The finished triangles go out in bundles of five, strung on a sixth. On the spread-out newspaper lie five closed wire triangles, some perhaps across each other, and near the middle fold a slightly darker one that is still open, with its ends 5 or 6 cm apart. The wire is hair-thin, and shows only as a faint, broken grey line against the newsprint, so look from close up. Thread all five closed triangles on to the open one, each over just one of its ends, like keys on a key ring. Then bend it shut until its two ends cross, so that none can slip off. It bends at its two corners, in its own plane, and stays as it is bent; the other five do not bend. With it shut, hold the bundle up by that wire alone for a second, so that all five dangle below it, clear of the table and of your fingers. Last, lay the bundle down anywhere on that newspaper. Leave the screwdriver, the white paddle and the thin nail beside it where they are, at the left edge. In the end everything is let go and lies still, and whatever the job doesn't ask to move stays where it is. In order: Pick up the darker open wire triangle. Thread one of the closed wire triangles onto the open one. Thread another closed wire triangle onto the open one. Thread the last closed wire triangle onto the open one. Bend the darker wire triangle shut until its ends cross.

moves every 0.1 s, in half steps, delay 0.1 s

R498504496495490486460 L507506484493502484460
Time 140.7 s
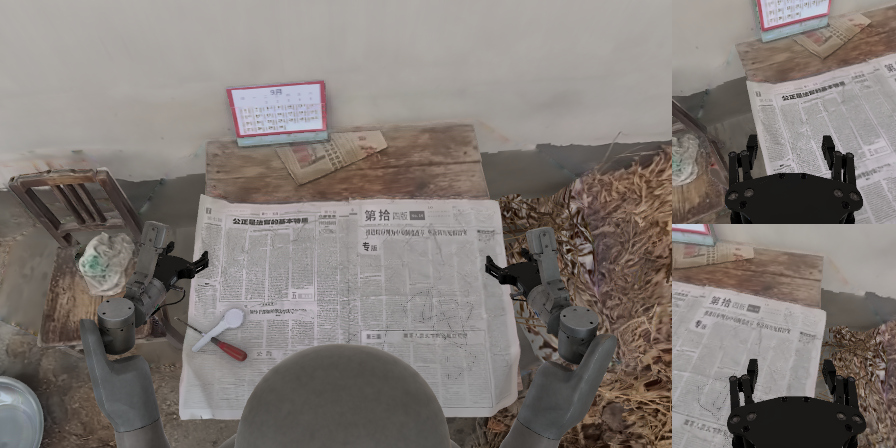C564 R590767359483558580598500521070e572763243 L423769366524558578596500471070e422763244

R498508492493482472460 L514512467487502471460
R493520478488468457460 L522526451476500455460
R486532465482458449477 L535534438467502441476
R486542453479452445489e620444460 L547544442469502439488
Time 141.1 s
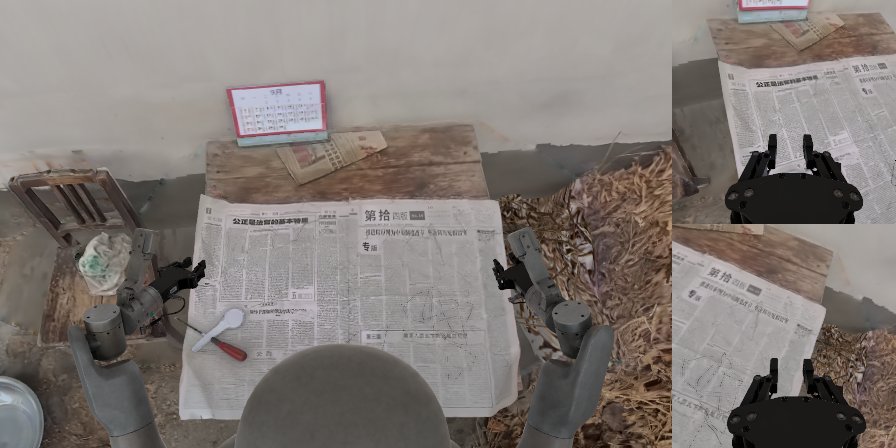C564 R588770357484567573590480538023e582760240 L428772358541559570591471471024e423763243

R490528468488470469500e585456470 L529528469476498467500
R494532464486470469500 L541530470468496467500e365436450
R486544453482454459500 L568534463450494456500e340422456
R481554441478444453500 L597566439427494443500e346422467
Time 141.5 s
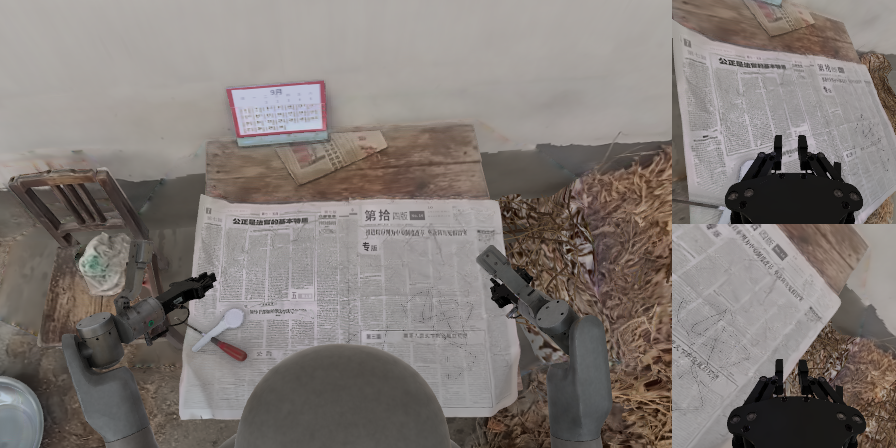C564 R586777349486578561568463563016e600750235 L434775354555553564581447474017e421762240

R479558437478444455500e590414498 L628586422407488436500e385438483
R479558437478442459500e587408510 L650602409389484433500e404446497
R485560435476438461500 L671612396375480438500e404446511
R481560437476438465500 L689624381361474445500e419454526
